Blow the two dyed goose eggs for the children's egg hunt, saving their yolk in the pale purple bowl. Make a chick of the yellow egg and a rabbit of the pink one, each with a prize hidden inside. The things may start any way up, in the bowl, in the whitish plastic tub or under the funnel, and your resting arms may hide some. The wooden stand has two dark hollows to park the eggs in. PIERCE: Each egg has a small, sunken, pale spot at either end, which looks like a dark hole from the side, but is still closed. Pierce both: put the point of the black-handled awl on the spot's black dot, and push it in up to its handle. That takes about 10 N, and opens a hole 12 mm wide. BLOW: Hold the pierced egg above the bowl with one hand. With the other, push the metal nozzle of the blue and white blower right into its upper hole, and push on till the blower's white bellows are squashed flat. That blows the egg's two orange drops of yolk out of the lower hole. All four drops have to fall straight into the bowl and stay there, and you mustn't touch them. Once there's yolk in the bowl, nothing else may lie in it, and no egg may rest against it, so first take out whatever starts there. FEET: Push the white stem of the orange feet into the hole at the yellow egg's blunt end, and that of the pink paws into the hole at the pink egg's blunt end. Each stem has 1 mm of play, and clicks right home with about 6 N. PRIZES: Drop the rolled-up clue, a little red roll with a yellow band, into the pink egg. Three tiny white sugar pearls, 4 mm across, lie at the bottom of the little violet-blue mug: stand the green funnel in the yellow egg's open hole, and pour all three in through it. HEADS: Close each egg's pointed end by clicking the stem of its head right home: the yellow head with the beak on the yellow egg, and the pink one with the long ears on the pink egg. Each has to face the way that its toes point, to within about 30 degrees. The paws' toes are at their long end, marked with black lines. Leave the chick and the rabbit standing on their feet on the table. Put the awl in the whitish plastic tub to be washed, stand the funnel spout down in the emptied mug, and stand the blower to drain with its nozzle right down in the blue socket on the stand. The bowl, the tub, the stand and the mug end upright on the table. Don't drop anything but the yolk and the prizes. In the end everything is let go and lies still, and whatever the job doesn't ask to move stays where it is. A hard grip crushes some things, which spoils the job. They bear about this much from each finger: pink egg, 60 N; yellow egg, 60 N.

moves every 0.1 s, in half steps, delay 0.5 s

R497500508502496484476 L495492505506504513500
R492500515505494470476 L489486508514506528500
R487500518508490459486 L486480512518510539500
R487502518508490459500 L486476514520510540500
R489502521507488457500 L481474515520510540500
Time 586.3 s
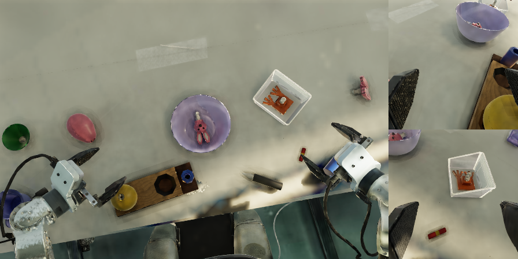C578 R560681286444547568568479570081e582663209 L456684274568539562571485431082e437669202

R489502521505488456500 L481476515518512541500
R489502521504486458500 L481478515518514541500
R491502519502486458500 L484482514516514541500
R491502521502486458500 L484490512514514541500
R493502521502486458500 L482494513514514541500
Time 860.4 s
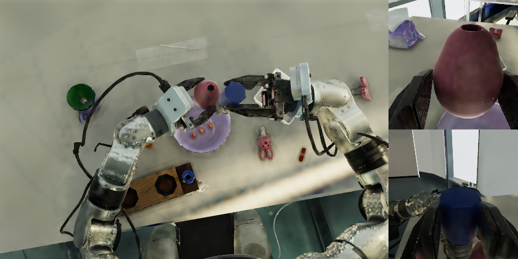C578 R510638295402482499498502600033e577647253 L506667307581522554555505416054e453670242

R458514443504506488490 L489514504493496503490
R459534447502508488490 L489512504493496503490
R466538454502508488490 L489512504493496503490
R473550464502506488490 L489512504493496503490
R478566470502506488490 L489512504493496503490
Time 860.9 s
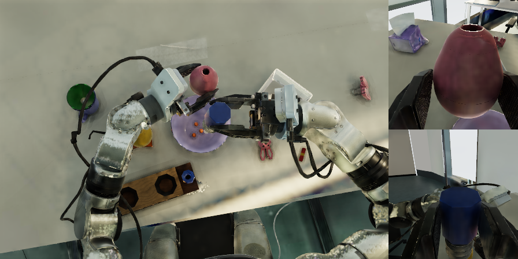C578 R502636284401485501501503600033e580646250 L505663312581521554556501417054e454666246

R480576473502506490490 L489512504493496503490
R482574475502506490490 L489512504493496503490
R485568479503504492490 L491510505496496501490
R487560482503502492490 L493506503
R490550486503502494490 L496504501
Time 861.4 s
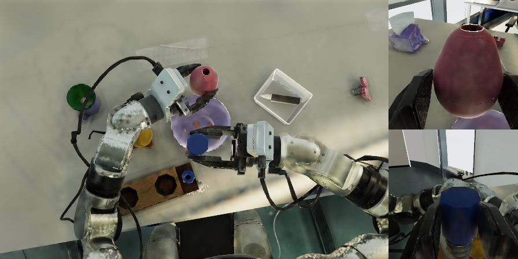C578 R495645275400494507507503600033e581648248 L505663312581521554556501417054e454666246

R495544491501502494490 L496504501
R497536493 L496504501
R497530493 L496504501
R497524493 L496504501
R499524494 L496504501
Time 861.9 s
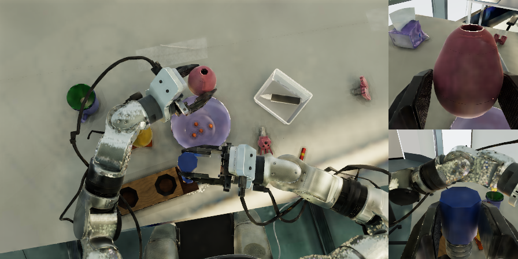C578 R492658271401499510510502599033e580655246 L504664312580523555556499417054e454666246

R499522494500500498490 L498504502
R497522493
R497518491
R499512492
R499508494
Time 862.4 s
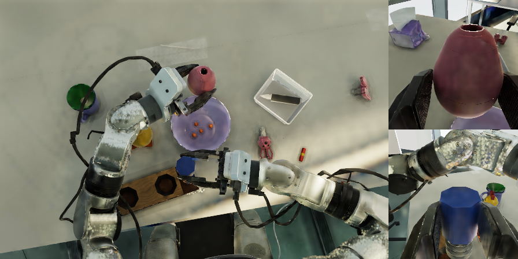C578 R491664270401500511511502599033e579658245 L504665312580523555557499418054e454666246

R499504494
R499504494
R499504494
R499504494
R499504494
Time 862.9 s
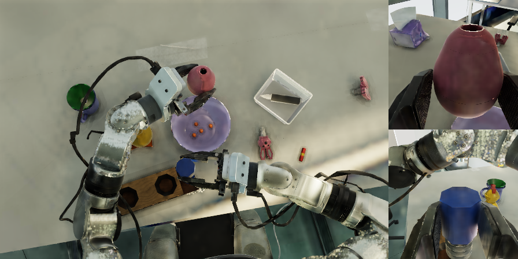C578 R491667270401501512512502599033e578660245 L504665312580523555557499418054e454666246

R499504494
R499502494
R499502494
R499500496
R499500496
R499500496
R499500496
R499500496
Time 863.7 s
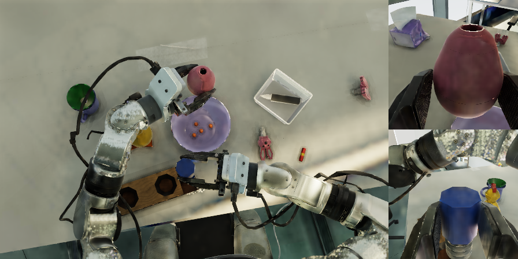C578 R491668269401501511511502599033e578660244 L504665312580523555557499418054e454666246

hold
R500506498
R500510498
R502512502
R502514502
R502514502
R502514502
R502514502
R502516502
R502518502
R502514502
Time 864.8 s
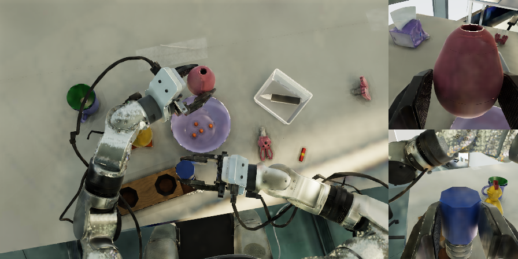C578 R491670269401501511511502599033e578661244 L504665312580523555557499418054e454666246

R500514502
R500516500
R500518500
R502518500
R502518502
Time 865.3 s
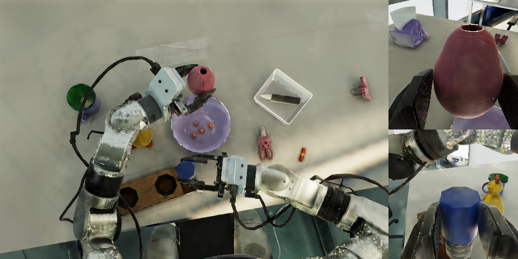C578 R491673269401501511511502599033e577663243 L504665312580523555557499418054e454666246

R502516502
R502516500
R502518500
R500516500
R500510500
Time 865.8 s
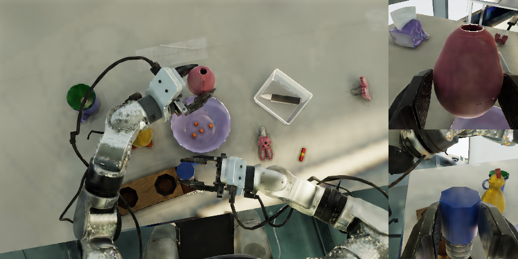C578 R491676269401501511511502599033e576665243 L504665312580523555557499418054e454666246

R500506500
hold
hold
hold
hold
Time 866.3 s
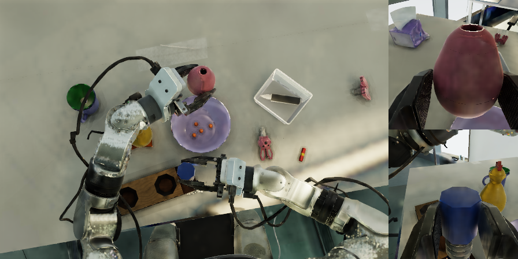C578 R491679269401501512512502599033e576666242 L504665312580523555557499418054e454666246

R502500500500500500522
R500500500500500500522
R500500500500500498518
hold
hold
hold
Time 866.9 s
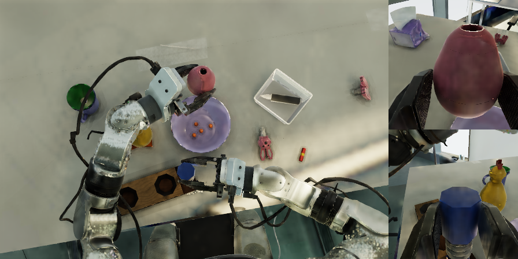C578 R491679269401501511511502599035e575666242 L504665312580523555557499418054e454666246

hold
hold
hold
R525496498
R547490495
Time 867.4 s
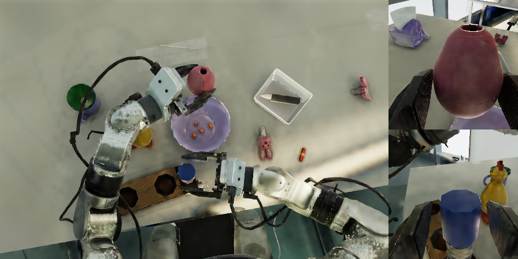C578 R491679269401501511511502599053e576666242 L504665312580523555557499418054e454666246

R559484495500502498500
R555478496502502498500
R547482499505500491528
R538488504511500483528
R531492507512498474516
